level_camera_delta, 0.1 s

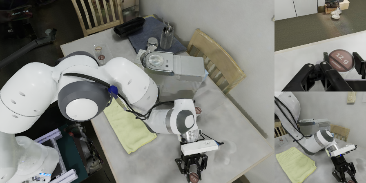R 244 837 69, 15 53 -83, -98 0 -17, 47. Camera 888, 0 86 52, 100 0 0

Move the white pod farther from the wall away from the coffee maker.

R504506497499499500460
